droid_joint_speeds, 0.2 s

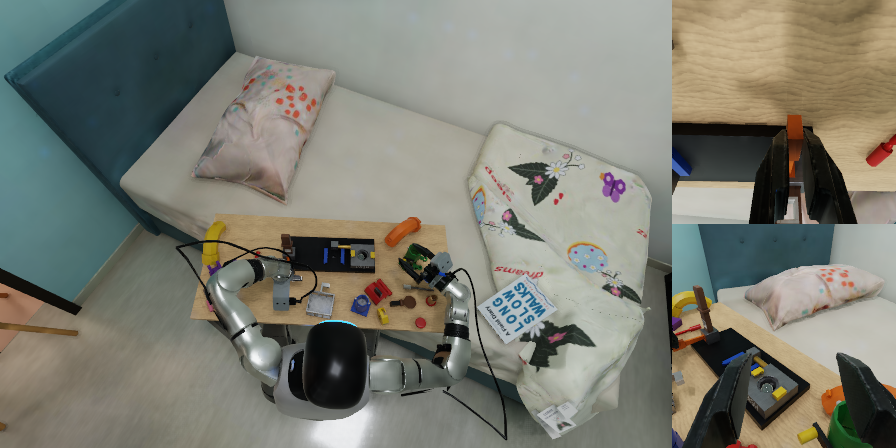R joints -16 -73 0 13 65 4 57, 333 -214 289, 67 74 0, 74 -67 0, 60. L joints -92 57 -110 -1 29 -21 -35, 298 147 134, 25 1 -97, -3 100 0, 10. Camera -105 -14 1226, 48 1 -87, 6 -100 2

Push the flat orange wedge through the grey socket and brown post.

[0.00, 0.00, 0.00, 0.00, 0.00, 0.00, 0.00, 0.24, -0.01, -0.17, 0.00, 0.42, -0.01, -0.24, 0.13, 1.00]
